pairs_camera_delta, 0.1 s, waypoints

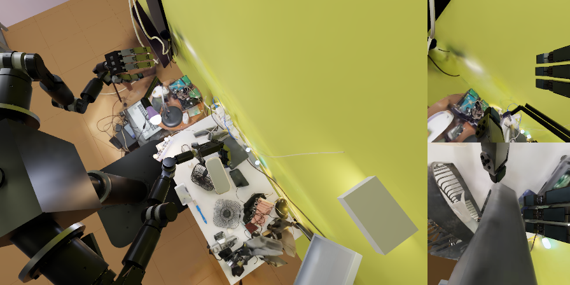R -13 120 1247, 10 90 43, -99 7 9, 75, tips -112 -54 138, -128 -134 134, -106 -158 138, -82 -178 130. L -381 -396 1122, 65 -25 72, 54 -51 -67, 114, tips -112 41 144, -161 174 130, -136 197 129, -109 216 121. Camera 1278, 0 -26 -97

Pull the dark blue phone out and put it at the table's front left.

R: position x=+3 y=-2 z=-1 rotation rx=+0.1 ry=-0.2 rz=+0.4 grip=-1 thumb thumb_x=+1 thumb_y=+0 thumb_z=+0 index index_x=+0 index_y=+0 index_z=+0 middle middle_x=+0 middle_y=+0 middle_z=+0 ring ring_x=+0 ring_y=-1 ring_z=+0 | L: position x=+1 y=+0 z=-2 thumb thumb_x=+0 thumb_y=+0 thumb_z=+0 index index_x=+0 index_y=+0 index_z=+0 middle middle_x=+1 middle_y=-1 middle_z=+0 ring ring_x=+1 ring_y=-1 ring_z=+0
